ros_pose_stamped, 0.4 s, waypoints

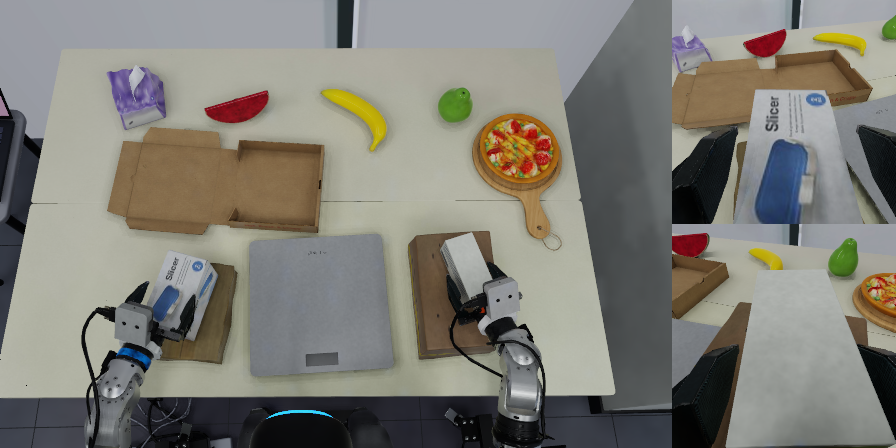R 320 -276 144, 92 25 -29, 26 -97 -1, 72. L 298 231 179, 91 -30 -29, -31 -95 1, 78. Camera 65 -31 1081, 36 -2 -93, -4 -100 0
right_pose: {position: {x: 0.3202, y: -0.2762, z: 0.1441}, orientation: {x: -0.797, y: -0.102, z: -0.589, w: 0.084}}
right_gripper: {position: 0.0722}
left_pose: {position: {x: 0.2976, y: 0.2311, z: 0.1785}, orientation: {x: 0.793, y: -0.122, z: 0.589, w: 0.098}}
left_gripper: {position: 0.0778}

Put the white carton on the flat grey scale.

right_pose: {position: {x: 0.3216, y: -0.2752, z: 0.1650}, orientation: {x: -0.794, y: -0.104, z: -0.592, w: 0.086}}
right_gripper: {position: 0.0814}
left_pose: {position: {x: 0.2977, y: 0.2328, z: 0.1496}, orientation: {x: 0.791, y: -0.125, z: 0.591, w: 0.098}}
left_gripper: {position: 0.0780}
